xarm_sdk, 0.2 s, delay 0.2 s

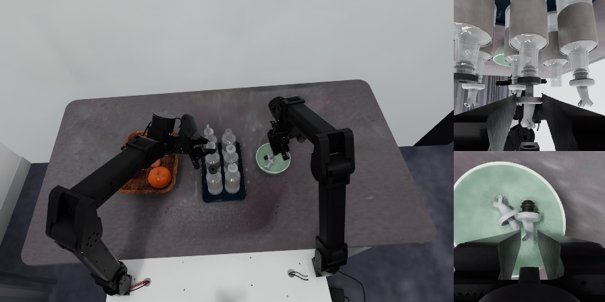R 409 -229 47, -8 9 -99, 99 7 -7, 20. L 371 12 183, 23 -81 -54, 96 27 1, 32. Camera -93 -15 920, 51 -3 -86, -9 -100 -1
right.set_servo_cartesian([409.1, -228.7, 47.2, -176.0, -5.3, 93.9])
right.set_gripper_position(191)
left.set_servo_cartesian([370.5, 12.1, 183.3, 179.3, 57.0, 105.2])
left.set_gripper_position(311)

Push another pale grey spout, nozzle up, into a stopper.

right.set_servo_cartesian([408.7, -226.6, 34.4, -176.4, -6.0, 94.1])
left.set_servo_cartesian([369.8, 11.8, 167.6, 179.8, 56.7, 105.6])
left.set_gripper_position(0)
